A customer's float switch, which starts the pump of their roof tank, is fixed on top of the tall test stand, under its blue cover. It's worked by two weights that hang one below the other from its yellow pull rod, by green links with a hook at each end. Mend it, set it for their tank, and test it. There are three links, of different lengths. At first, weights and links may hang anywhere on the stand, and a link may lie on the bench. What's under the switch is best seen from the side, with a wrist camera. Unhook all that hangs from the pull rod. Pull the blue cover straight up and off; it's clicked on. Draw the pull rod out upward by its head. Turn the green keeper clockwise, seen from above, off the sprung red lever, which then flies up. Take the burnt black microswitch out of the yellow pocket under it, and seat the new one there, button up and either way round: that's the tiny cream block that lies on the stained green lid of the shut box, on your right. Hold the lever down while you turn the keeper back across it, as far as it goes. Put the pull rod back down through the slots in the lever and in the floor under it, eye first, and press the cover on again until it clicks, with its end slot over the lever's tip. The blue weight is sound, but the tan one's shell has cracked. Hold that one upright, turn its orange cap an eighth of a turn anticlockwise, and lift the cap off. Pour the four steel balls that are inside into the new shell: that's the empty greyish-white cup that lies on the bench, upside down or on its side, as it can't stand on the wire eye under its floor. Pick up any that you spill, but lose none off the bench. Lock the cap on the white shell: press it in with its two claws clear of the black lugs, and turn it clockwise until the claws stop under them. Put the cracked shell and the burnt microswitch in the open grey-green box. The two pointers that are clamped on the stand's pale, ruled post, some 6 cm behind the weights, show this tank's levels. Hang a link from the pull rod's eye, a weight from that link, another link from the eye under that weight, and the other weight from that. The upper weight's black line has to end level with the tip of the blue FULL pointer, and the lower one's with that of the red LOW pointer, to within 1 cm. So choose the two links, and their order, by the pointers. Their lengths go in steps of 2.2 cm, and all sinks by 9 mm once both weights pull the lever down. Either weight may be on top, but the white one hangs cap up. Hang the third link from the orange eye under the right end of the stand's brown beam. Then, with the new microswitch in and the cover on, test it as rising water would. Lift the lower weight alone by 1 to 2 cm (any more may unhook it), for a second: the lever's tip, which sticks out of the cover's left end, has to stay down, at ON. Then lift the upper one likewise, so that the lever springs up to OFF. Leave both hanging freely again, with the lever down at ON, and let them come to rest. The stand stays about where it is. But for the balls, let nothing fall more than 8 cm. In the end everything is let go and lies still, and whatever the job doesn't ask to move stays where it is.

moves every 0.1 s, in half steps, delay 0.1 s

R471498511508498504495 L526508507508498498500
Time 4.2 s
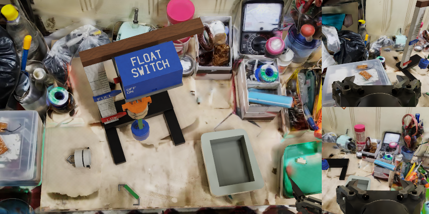C569 R571716300477559577595497530097e566678154 L402715292516557581598498482097e427681150

R443496521514496507495 L551516514516496499500
R453498516510496506500e512482491 L544514508510498496500e517472475
R451496518512496507491e529474489 L546514508510498496500e499462472
R437500519514494507492 L556520511514496501500
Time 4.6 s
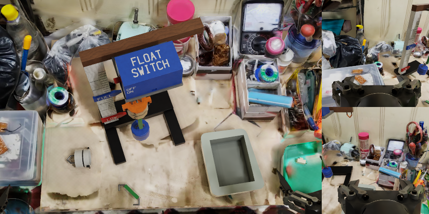C569 R563714304474551582595497532091e565678154 L410717295514548586599500484097e434678147

R425500523514492511494 L568524511516494497500
R429500525516494509490e514500505 L567522513518496495500e517476485
R429498527518494509492e526496505 L567526513516496495500e493476484
R423504519514492511494 L570532509514496497500
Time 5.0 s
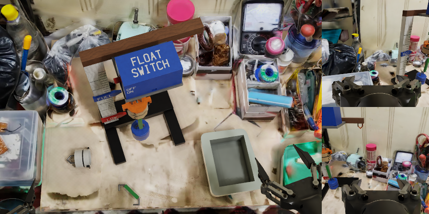C569 R549713310468538587594498535079e566678154 L423721298511536593599500488097e439675144

R425500523514494511491 L569526513516496497500
R427496525516494511492e517516519 L567526513518496495500e496504504
R427498525518494509494e529516523 L565526513518496497500e484510507
R425502523516492509490 L570532511516496497500
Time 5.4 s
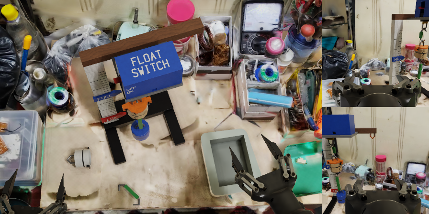C569 R535712315463526589592499538070e568681158 L436725301508523597600500492097e440675145

R425500523516492509492 L569528513516496497500
R429500525516494509495e511530533 L567528513516494497500e489530522
R429500525516494511491e516530539 L540520508508498496500e465520514
R425502523516492509491 L518514501
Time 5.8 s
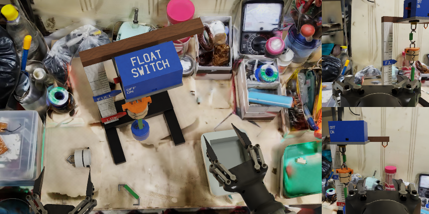C569 R521711320458512590591500542060e569687164 L448730304505512599600499495097e438679148

R427502523516494509494
R429500525514494511491e498536544 Le446504506
R429500525516494509492e508536550 Le430504507
R427500523516492507494 L506502498
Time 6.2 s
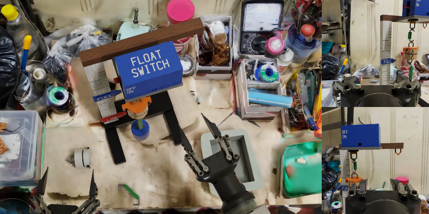C569 R509710325455500589589500545051e568694171 L447730304505512599600499495097e432680149

R425504521514494509490 L506502498
R429500525516494509492 Le447502512
R429500525516494509495e499534564 Le429504517
R437500527514496509494e511530569 L504500500
